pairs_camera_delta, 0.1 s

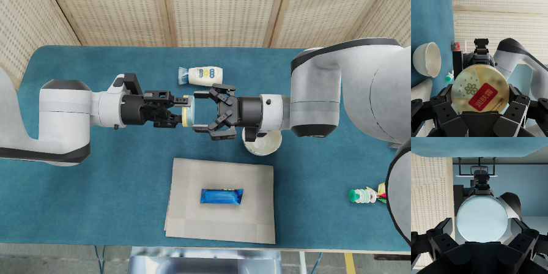R -24 -65 645, -100 -3 1, -3 91 -42, 85. L -44 -63 647, 100 3 -1, 0 -42 -91, 73. Camera 775, 0 -42 -91

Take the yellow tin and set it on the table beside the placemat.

R: position x=-6 y=-1 z=+0 rotation rx=+0.0 ry=+0.1 rz=+0.1 grip=-1 | L: grip=-40
